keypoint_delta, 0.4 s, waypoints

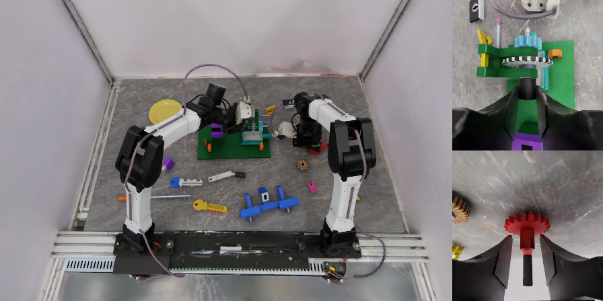R 317 930 528, 16 99 -3, 17 0 98, 42. L 34 849 568, 81 57 15, 3 21 -98, 24. Camera 962, -3 88 48, 100 3 0

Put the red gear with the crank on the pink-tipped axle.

R500500501506500541492500459 L499501500501496509502500491
